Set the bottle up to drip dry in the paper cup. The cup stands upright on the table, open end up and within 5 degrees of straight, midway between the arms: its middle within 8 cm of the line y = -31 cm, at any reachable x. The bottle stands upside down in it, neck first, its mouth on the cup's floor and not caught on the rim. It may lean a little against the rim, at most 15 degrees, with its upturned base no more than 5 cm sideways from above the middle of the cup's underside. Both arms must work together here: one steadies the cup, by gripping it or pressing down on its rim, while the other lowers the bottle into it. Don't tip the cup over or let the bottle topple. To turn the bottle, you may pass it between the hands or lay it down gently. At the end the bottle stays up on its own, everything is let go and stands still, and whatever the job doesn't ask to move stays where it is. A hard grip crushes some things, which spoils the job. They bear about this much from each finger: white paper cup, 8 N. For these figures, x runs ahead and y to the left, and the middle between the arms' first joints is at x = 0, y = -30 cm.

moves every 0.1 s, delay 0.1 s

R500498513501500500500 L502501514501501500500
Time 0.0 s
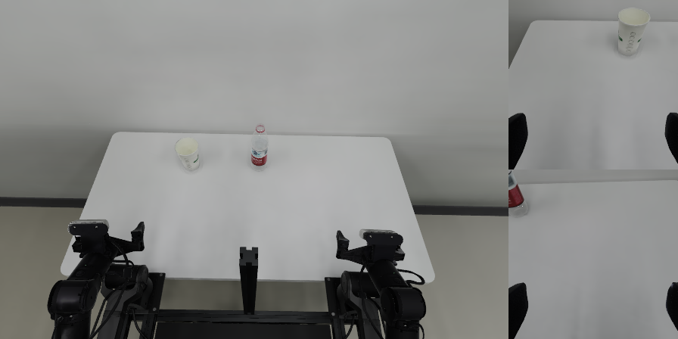C555 R569676319496555584600505501100 L415671323496553585600499505100

R501497526503501500500 L504502528501502501500
R501496538504501500500 L505503540502503501500
R501496543505501500500 L507503546503503500500
R502496539505501499500 L507502541504503500500
R501497540505500499500 L507503541504503500500
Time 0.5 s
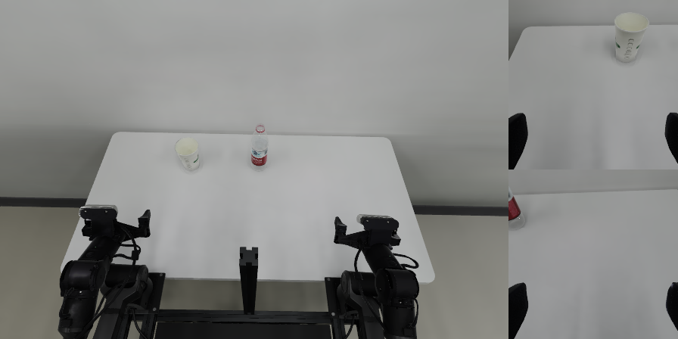C555 R569675332497552586600505501100 L417673337498552585600500502100

R500498542505499499500 L507505542504503499500
R499499545505499499500 L507506545503503499500
R499499536504500499500 L505504535503502499500
R495500536504499499500 L507505534504502499500
R493502538504498499500 L508507536503502499500
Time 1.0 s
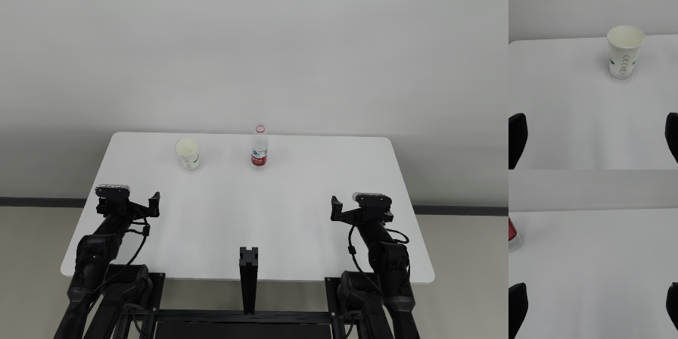C555 R569676347495548588600505502100 L420676351502550587600499498100

R490504542505497499500 L509509541503502499500
R491502533505497499500 L507506532503502500500
R488503533505496499500 L508507531504502500500
R485505535504495499500 L509510532503503499500
R482507540505494499500 L511513536503503499500
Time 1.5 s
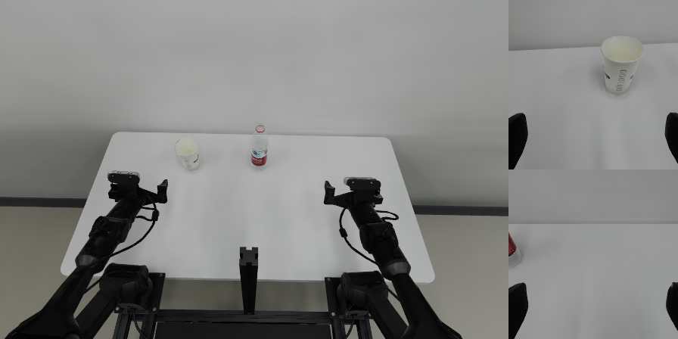C555 R566678360492545589600505506100 L422680364505548588600499495100

R485502531505496499500 L509509527503502499500
R483500531506496499500 L508508526504502500500
R480504533505495499500 L508509528504501499500
R477504537506494500500 L509512532504501499500
R482502528505495500500 L507506525504501499500
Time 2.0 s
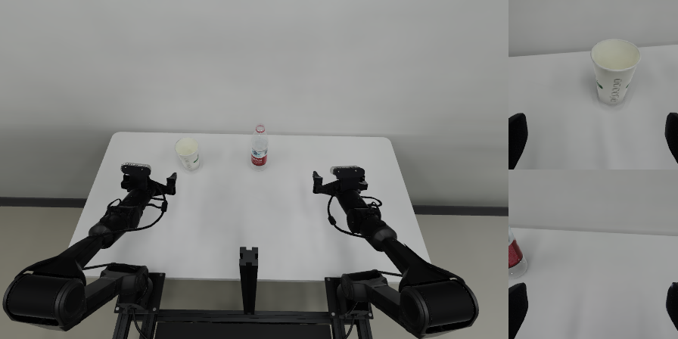C555 R559684375486543589599503514100 L426687376509547588600498491100

R479503526506494500500 L507505525504501499500
R474505528506493500500 L508507527504502499500
R469508532506492500500 L510510530505503499500
R477504524505494500500 L508505522504502499500
R475504522505494500500 L509505521504502499500
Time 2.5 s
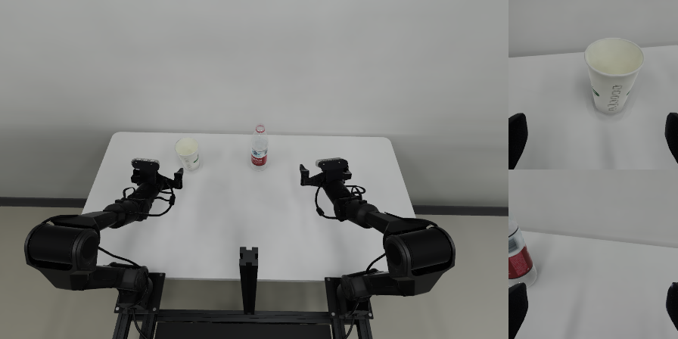C555 R551688384480539590598503521100 L428693384510546588599498490100

R471508522505494501500 L510508522504502499500
R465511526506493501500 L510511525504502498500
R476506519505495501500 L508506518504501498500
R475506517505495501500 L507506517504501498500
R471509517505494501500 L508509517504502499500
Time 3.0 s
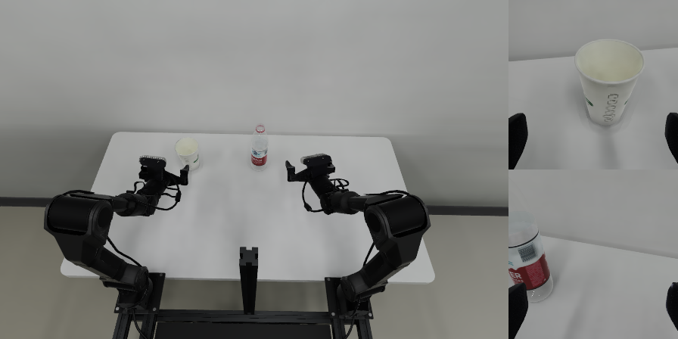C555 R540693393472535589596502529100 L432698391512543589599498487100

R465513519505493501500 L509511519504502499500
R462516517506492501500 L509512518505502499500
R462516514506492502500 L509511516505502499500
R464515512506492502500 L508510514505501499500
R473509509505494501500 L507506511504501499500
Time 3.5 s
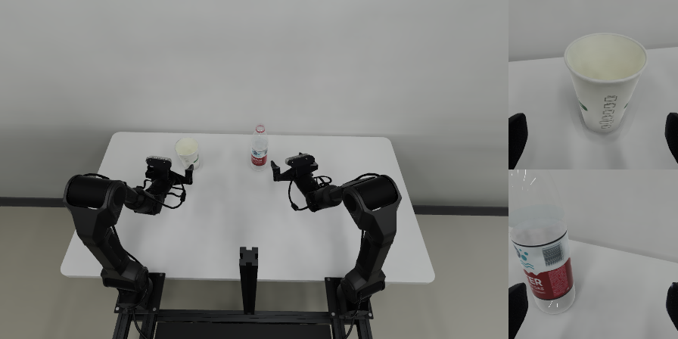C555 R526702399463530588592502539100 L434705396514541590599498486100

R478508505505495501500 L505504508503501499500
R480508503505496502500 L503503507503500499500
R482508502505496502500 L503503506
R484507502504496501500 L503503506503501499500
R487504503504497501500 L502502506
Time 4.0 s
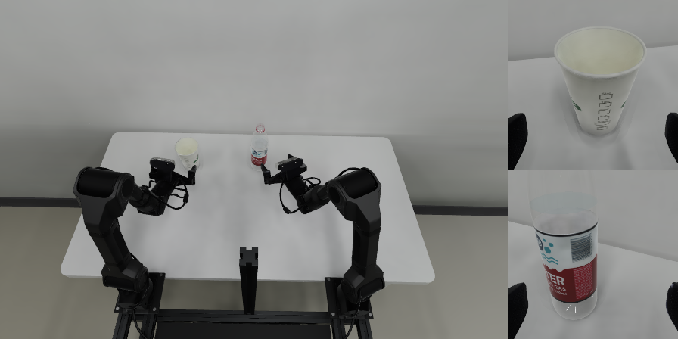C555 R519706400458526587590501543100 L435708397515540591599498485100

R488503502503497501500 L502500505
R488502502503497501500 L502500505
R489503501503497501500 L502500505
R489503501503497501500 L502501505
R490502501503498501500 L502500505
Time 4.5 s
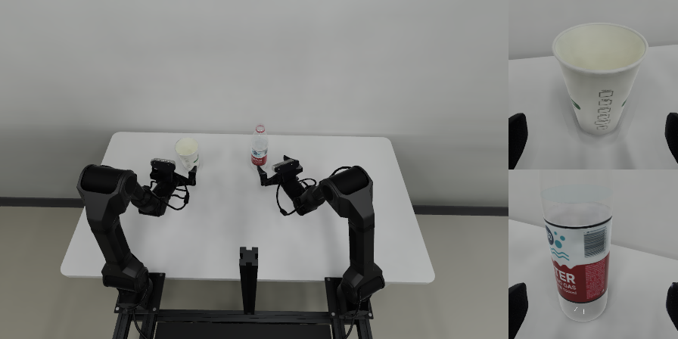C555 R516709401456524586589501545100 L435709398515539591599498485100

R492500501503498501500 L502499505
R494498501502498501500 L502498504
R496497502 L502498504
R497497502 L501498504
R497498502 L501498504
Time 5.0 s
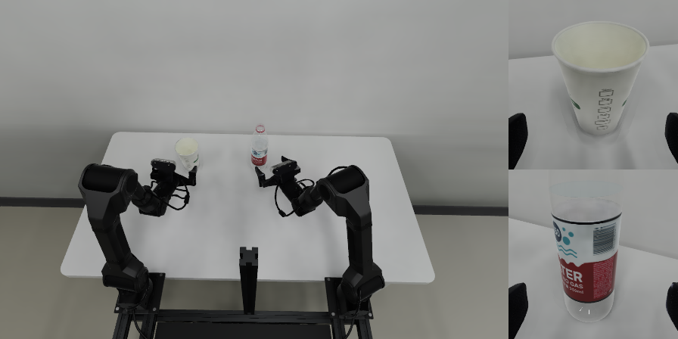C555 R514710400454523586588501547100 L435710398515539591599498485100

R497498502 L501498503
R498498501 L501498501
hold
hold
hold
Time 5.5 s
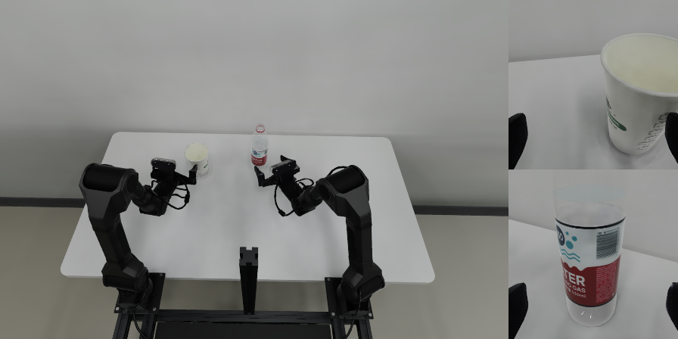C555 R514709401454522586588501548100 L436709399515537591599497485100

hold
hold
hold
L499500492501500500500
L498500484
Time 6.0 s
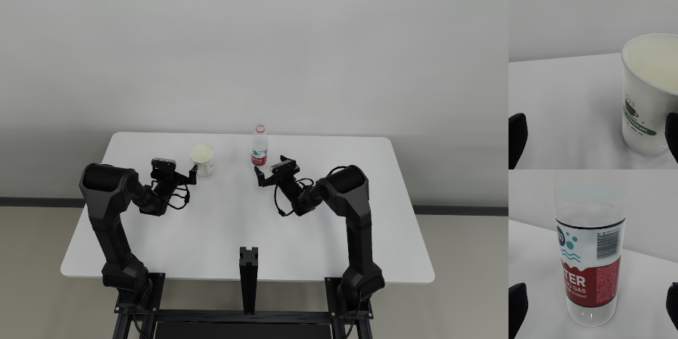C555 R513709401454522586588501548100 L436709399515537592599497485100

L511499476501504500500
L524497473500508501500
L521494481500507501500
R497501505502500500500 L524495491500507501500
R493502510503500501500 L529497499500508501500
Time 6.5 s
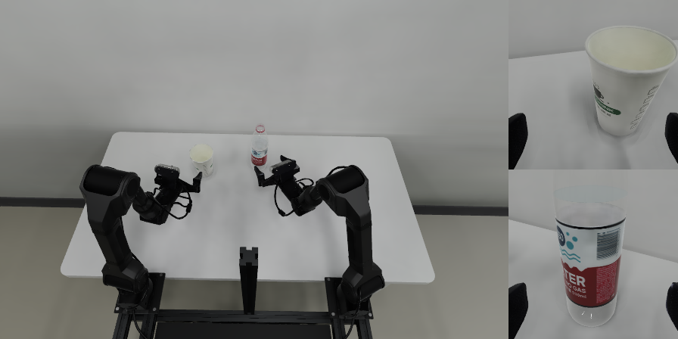C555 R513709401453522586588501548100 L443708391523536590597497477100

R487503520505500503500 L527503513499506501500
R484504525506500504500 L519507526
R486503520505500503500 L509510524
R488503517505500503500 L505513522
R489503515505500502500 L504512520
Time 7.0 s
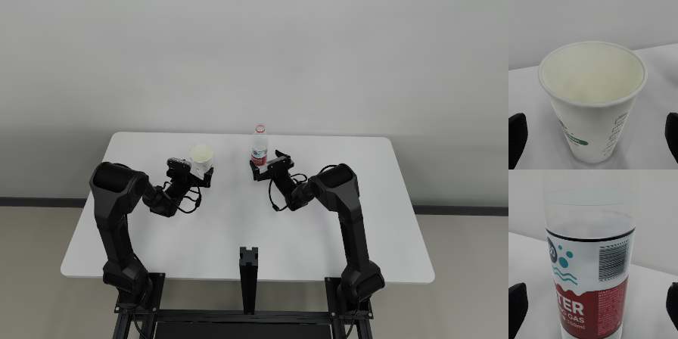C555 R508711410453514587588500548100 L452709399529535589596496471100

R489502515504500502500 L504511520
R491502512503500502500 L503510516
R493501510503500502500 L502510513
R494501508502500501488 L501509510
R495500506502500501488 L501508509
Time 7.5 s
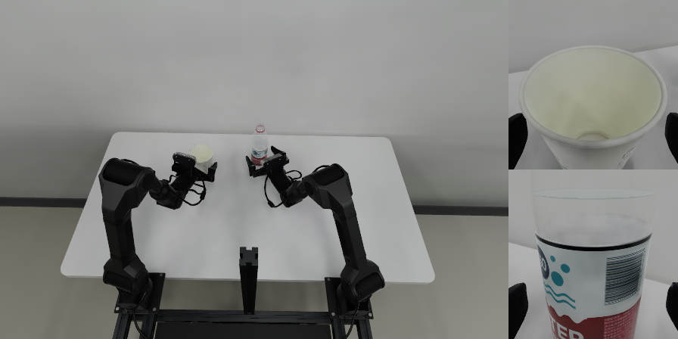C555 R505712415452508587588500548094 L454712406529535589596496471100

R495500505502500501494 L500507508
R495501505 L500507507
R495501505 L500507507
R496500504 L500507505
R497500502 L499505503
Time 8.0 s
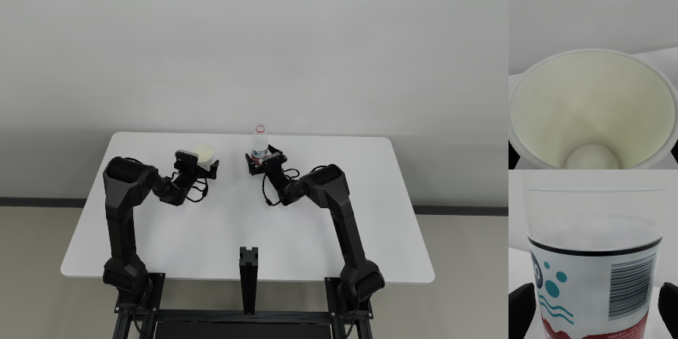C555 R504712417452506588588500548088 L455713409529535589596496471100

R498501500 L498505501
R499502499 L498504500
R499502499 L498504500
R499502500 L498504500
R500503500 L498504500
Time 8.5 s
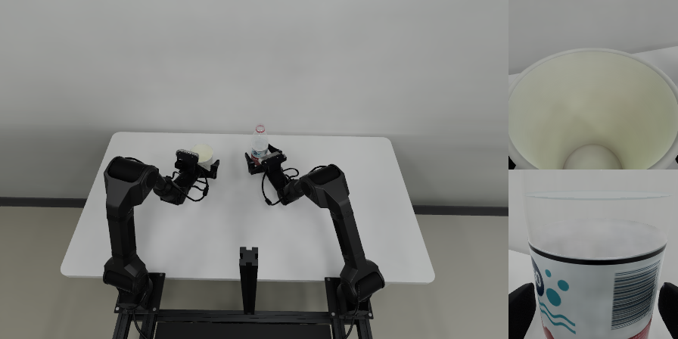C555 R503712418452505587588500548088 L455713409528536589596497471100

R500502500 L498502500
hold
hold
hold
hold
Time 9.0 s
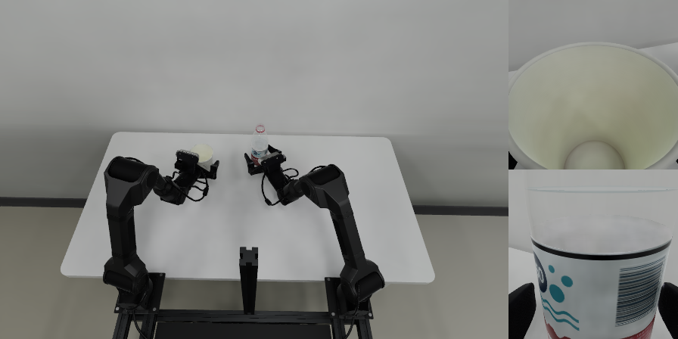C555 R503713418452506587588500548088 L455714409528537588596497471100

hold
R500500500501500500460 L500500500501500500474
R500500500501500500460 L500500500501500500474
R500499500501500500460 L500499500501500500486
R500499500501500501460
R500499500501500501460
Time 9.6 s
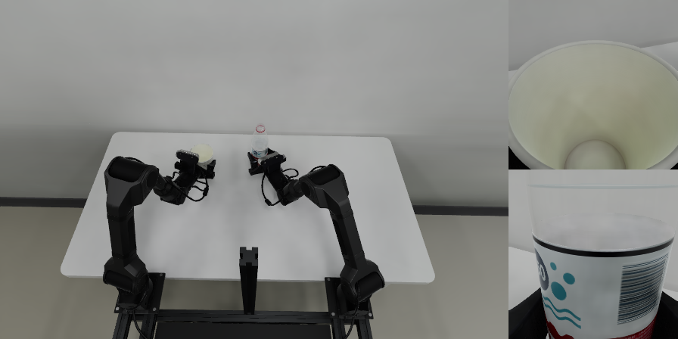C555 R503713418452506587588500548061 L455714409528538588596498471074

R500499500501500501460
hold
R500492500
R500485500
R500480500
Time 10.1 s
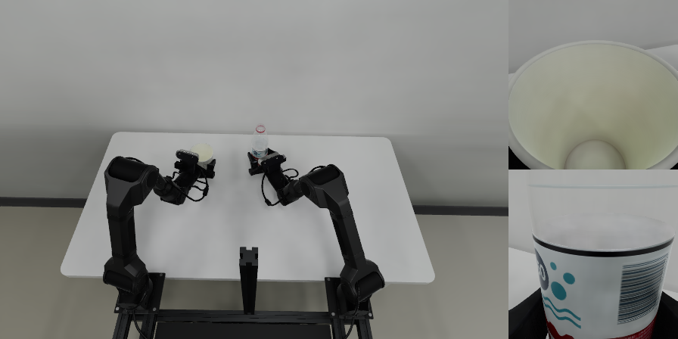C555 R503713417452506587588500548061 L455714410528536589596498471074

R500476500
R500472500
R500470501503500502490
R499467502504500503490
R499464503505500503490
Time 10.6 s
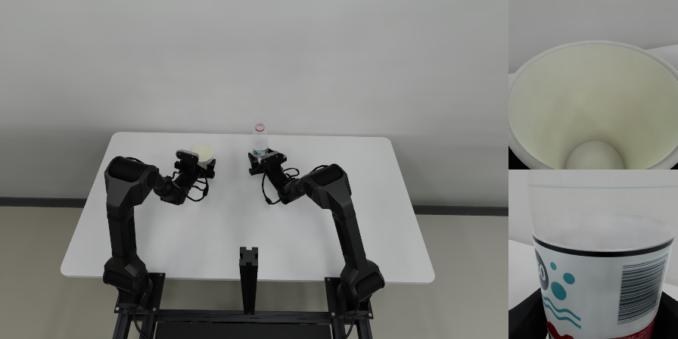C555 R504713417452513587588500548061 L455714410528536589596498471074

R499462503506500504490
R499460503507500504490
R499462503507500504490
R499465503507500504490
R499467503507500504490
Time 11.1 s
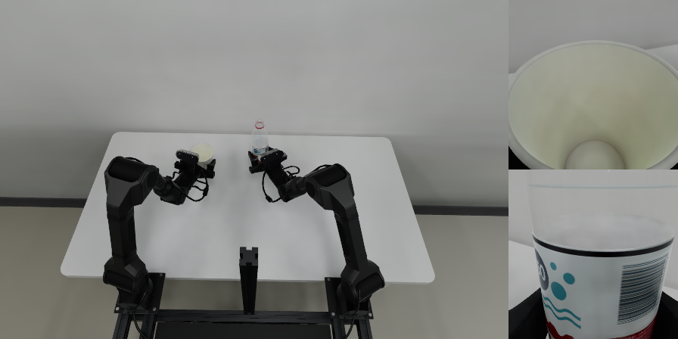C555 R503710417452514587588500548061 L455714410528536589596498471074

R499468503507500504490
R499468503507500504490
R499473503507500504490
R499481502505500503490
R499489501503500502490
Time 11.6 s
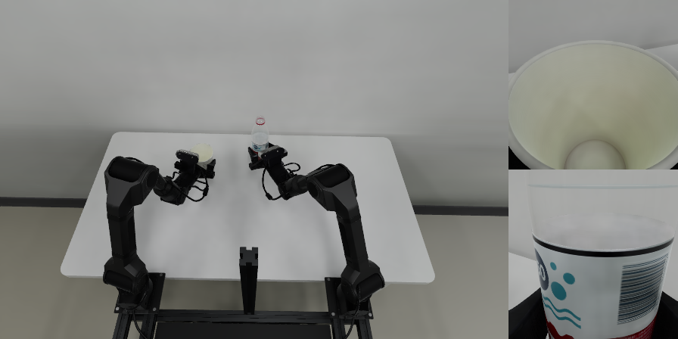C555 R503704417452509587588500548061 L455714409528537589596498471074

R500495501
R500497501
hold
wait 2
L500500500500500500504
hold
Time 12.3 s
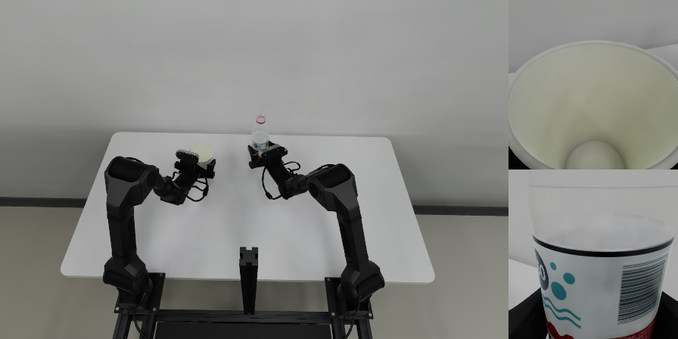C555 R503702418452507587588500548061 L455714409528537589596498471075

hold
hold
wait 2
L500500500500500500495
L500500500500500500495
hold
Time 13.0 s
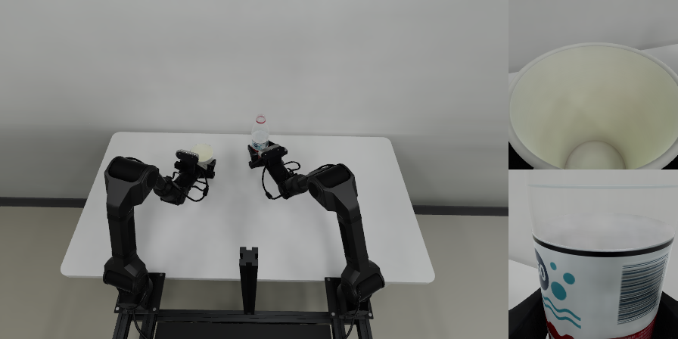C555 R503702418452507587588500548061 L455714409528537589596498471074

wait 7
R502496500503500497490 L501495501
R504493500506499494490 L503489502
R508485499511499488490 L510485507500505500500
R512480499515498484490 L516481512500510500500
R514479499518498481490 L523482518501517499500
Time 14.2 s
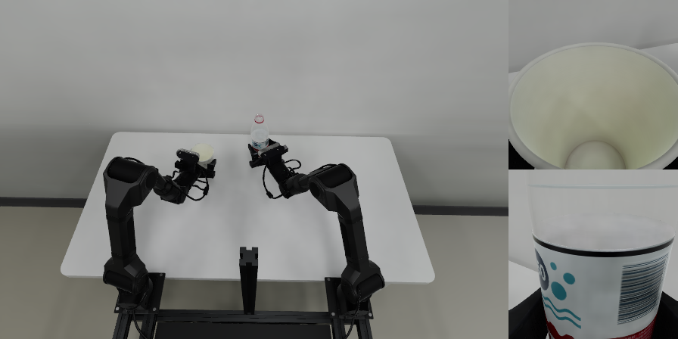C555 R504698418451503587586487549061 L457712410531538587595498468074

R513480500518498481490 L527486520501521499500
R510482501518498481490 L528490521501523500500
R508483502518498481490 L529497520500524501500
R505483504518498481490 L527500519499524501500
R503482506519498481490 L526500518499523501500
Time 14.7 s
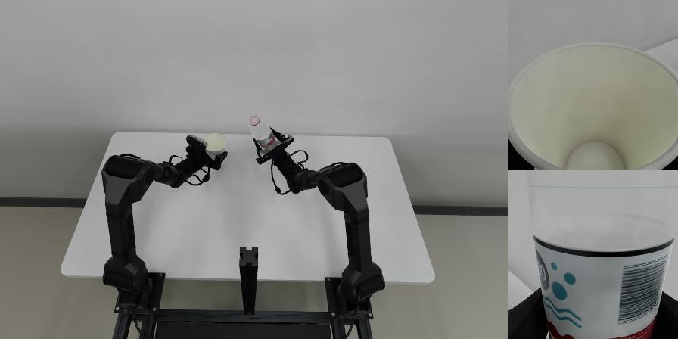C555 R508689419447495584576454545061 L470709418558535574580497440074

R501481509520498482490 L524500517499522501500
R499480511520498483490 L521500516500520502500
R498482512520498483490 L518499515500518501500
R497487512519498483490 L517498514500517501500
R496493512518498482490 L516498513500515500500
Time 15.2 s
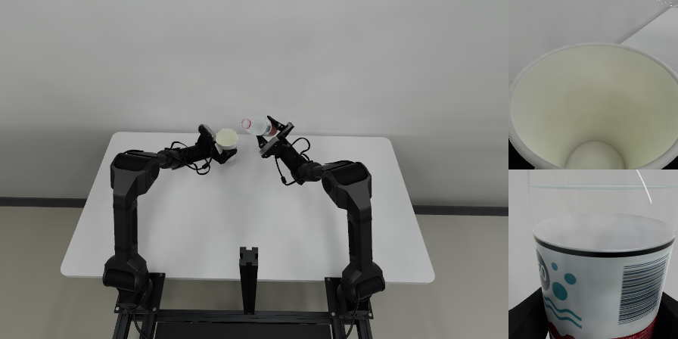C555 R506678423440484578559425530061 L480710424576536554559497419074

R496497512517498482490 L514498512500513500500
R496498512517499482490 L511499511500510500500
R496499512517500483490 L510499511500508501500
R496500511517500483490 L508500510500506501500
R496500510517500483490 L507500509501505500500
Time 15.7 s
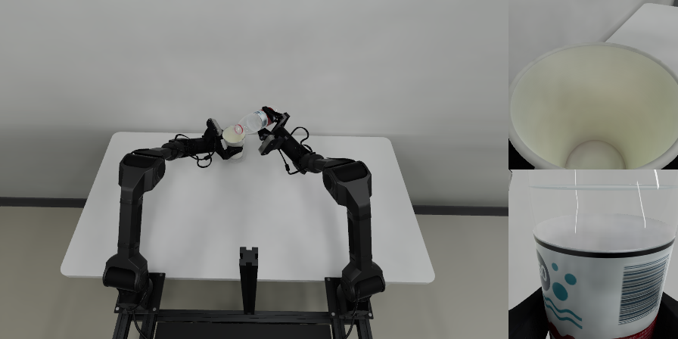C555 R503673426432478570538408508061 L486711428583536542546496411074

R497500509517500483490 L506501508501503500500
R498499508517501483490 L506501508501503500500
R500499507517501483490 L506501508
R500499507517502483490 L506500507
R502499508516502483490 L506501506
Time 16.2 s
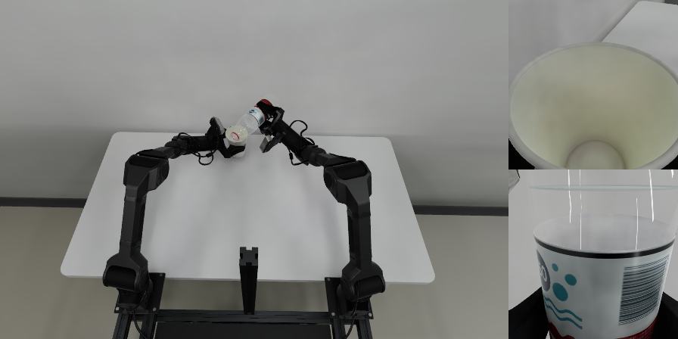C555 R501668427425476561515403480061 L489714430585536538543496410074

R502498508516502484490 L505501505
R503498509516502484490 L503501505
R504498510516502484490 L502502504
R505499511516503484490 L501502504
R505499513516503484490 L500502503
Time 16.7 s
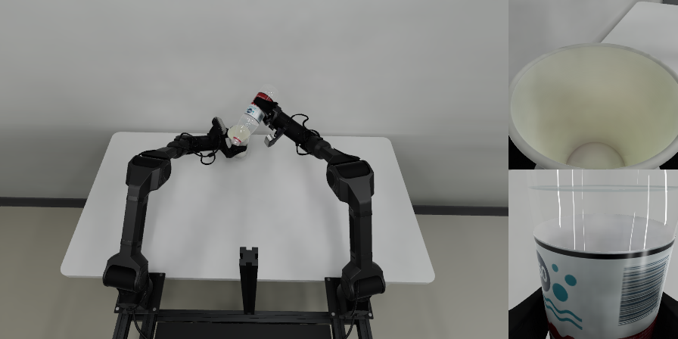C555 R500663427419476553498411455061 L490714431586535538542496409074

R505500514516504484490 L500502503
R504500515516504484490 L500502503
R503501516516505484490 L500502503
R502501517516505484490 L500502503
R500502517516505484490 L499502502
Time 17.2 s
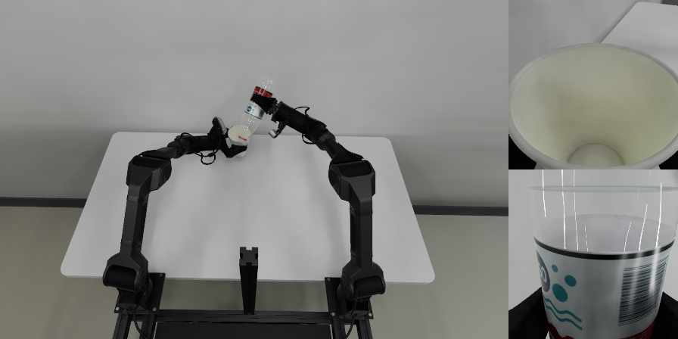C555 R499658429412481544479433429061 L490714431586535538541497409074

R499502518516506484490 L499502502
R496503518516507485490 L499502502
R493503518517507485490 L499502502
R487503516517507486490 L498501501
R481503514518506487490 L498501501
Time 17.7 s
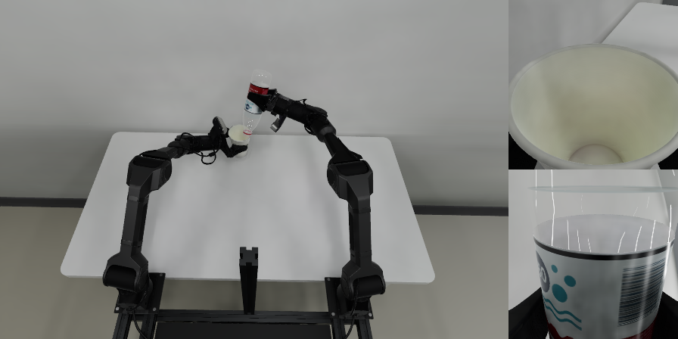C555 R496655431409488540468459415061 L491714431586535538542496409074

R473503511518506488490 L498501501
R469503509519505488490 L498501501
R470503508517506490490
R475503508514506492490
R482503509511507495490
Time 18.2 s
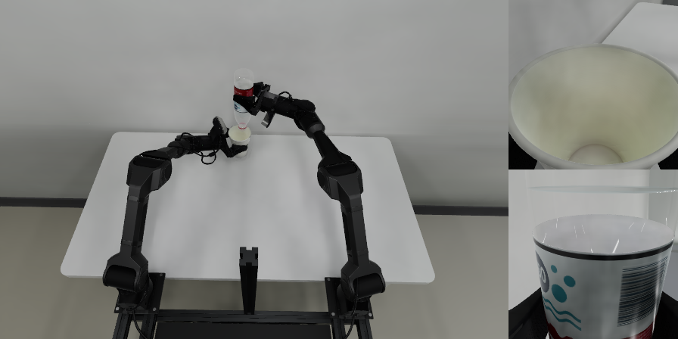C555 R484655430407494535465492407061 L491714431586535538542496409074

R492508512506506498490
R499512515502506500490
R502514516499506501490
R503514515498506501490
R504512513498505502490
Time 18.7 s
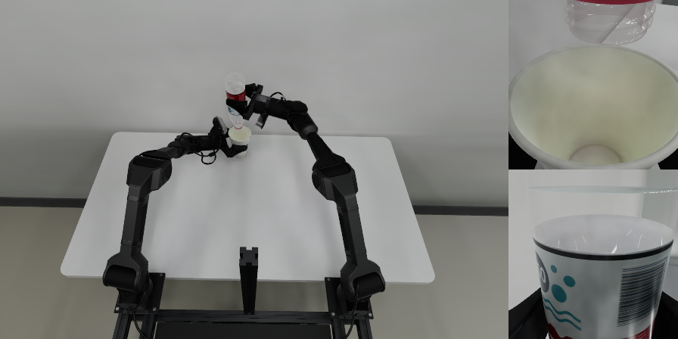C555 R479658429406496534466502406061 L491714431586535538542496409074

R504510513498505502490
R504511512497504502490
R505510513497505502490
R505506513497505503490
R506503514498506503490
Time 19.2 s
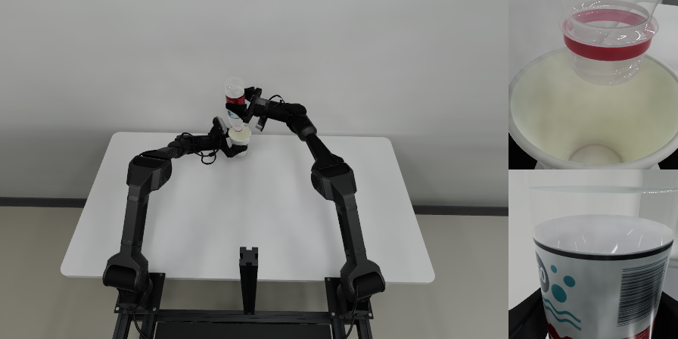C555 R479661429405496532468502405061 L491714431586535538542496409074

R506502514498506503490
R506501514498506503490
R506501514498506502490
R506501513498506502490
R505500510498505501490
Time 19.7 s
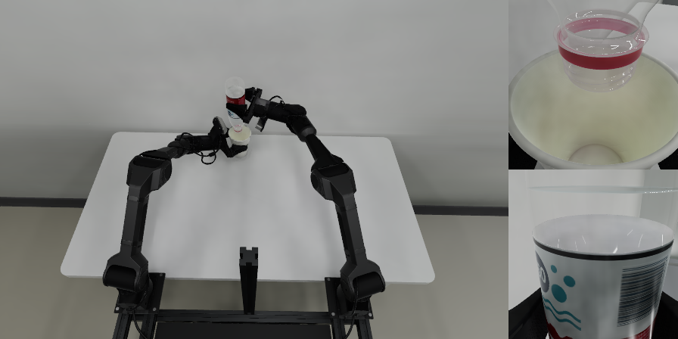C555 R479662431406495534466501406061 L491714431586535538542496409074

R503500506499503501490
R500501502
hold
R499502499
R499502499
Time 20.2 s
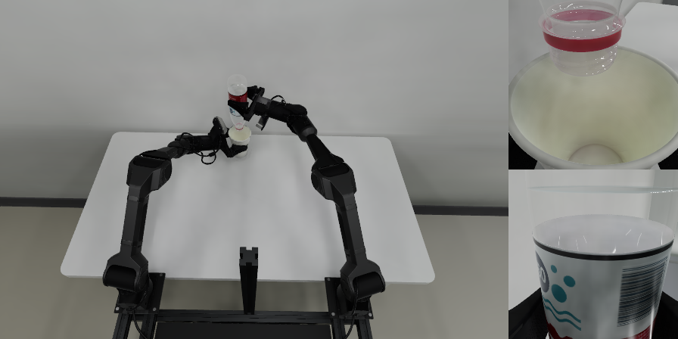C555 R481662432407494537463500407061 L491714431586535538542496409074

R498513496500494499490
R497525494500488499490
R498537494500488499490
R500544494499491499490
R501542495500494499490
R501535496501496500490
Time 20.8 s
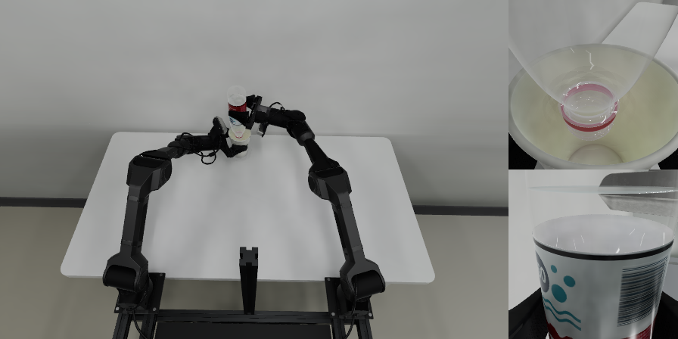C555 R480676431404496527473499404061 L491714431586535538542496409074

R501528497
R501522497
R501518497
R501514496
R501512496
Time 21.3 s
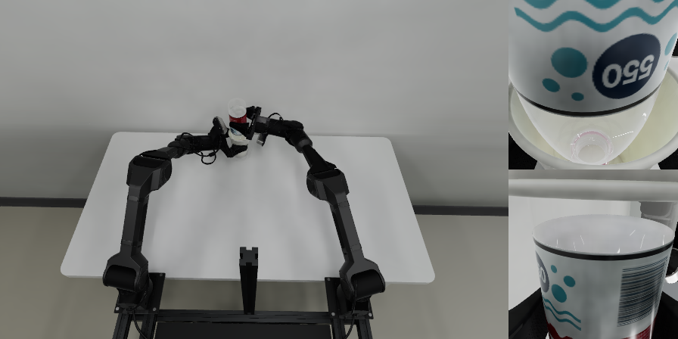C555 R480686431404496527473500404061 L491714431586535538542496409074

R501508496
R501507496
R501507496
R501507496
R501508496
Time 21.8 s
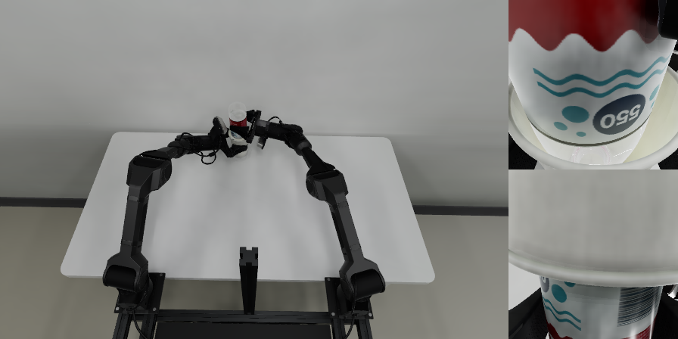C555 R480690431404496527473500404061 L491714431586535538542496409074

R501506496
R501506496
R500506496
R500506496
R500506496
R500506496
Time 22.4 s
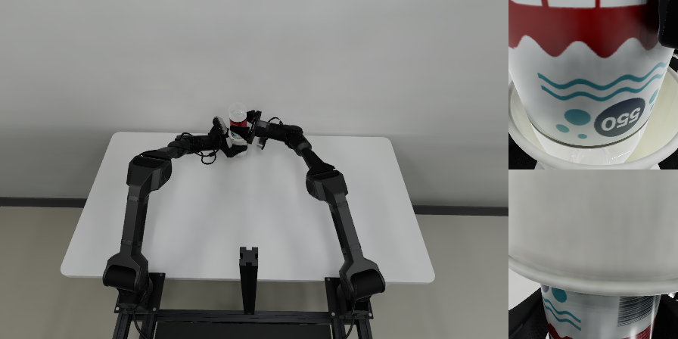C555 R480690431404495526474501404061 L491714431586535538542496409074

R500505497
R500505498
R500505499
R499504499
R499504499
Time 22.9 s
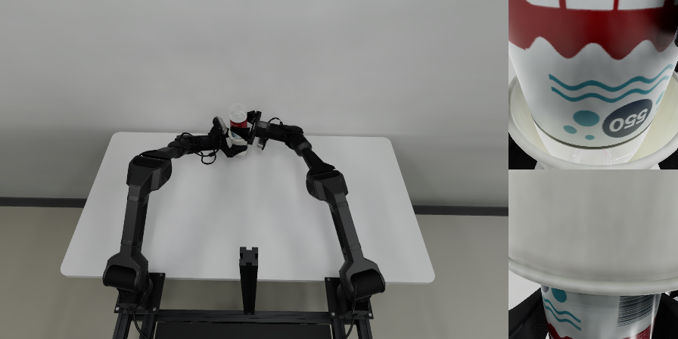C555 R480690430403494525475502403061 L491714431586535538542496409074

R499504500
R499504500
R499503500
R499504499
R500503499
R500503500
R500503500
R500503500
R500503500
R500502500
R500502500
R500502500
R500502500
R500502500
R500502500
R500502500499500499528
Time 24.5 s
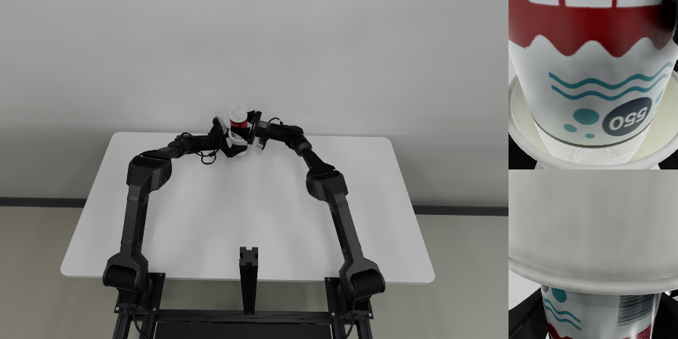C555 R480690430403494525475501403061 L491714431586535538542496409074

R500502500499500499528
R500502500500501499522
hold
R500497501503501500500
R501492502504501501500
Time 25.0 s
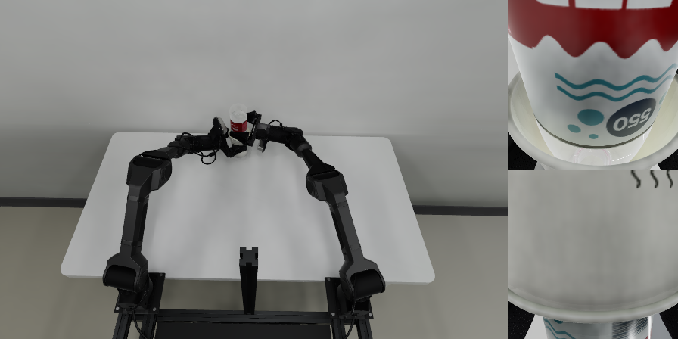C555 R480693430403496525475498403087 L491714431586535538542496409074

R501492502503501501500
R503488501 L499500499500500500526
R507484500501501500500 L499500499500500500526
R513477498500500499512 L494495496500500499514
R519472497499500498512 L490489493
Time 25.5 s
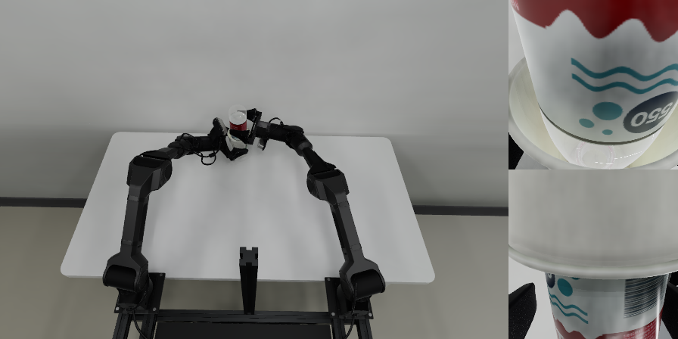C555 R481687429403495525475500403093 L490717431584537539543496410099

R523464496499500497506 L481476489
R524458495498500497500 L475460487502501498500
R523453495498500497500 L471446485503502498500
R521452494498499497500 L471440484503502498500
R516467496498499498500 L478448486502502497500
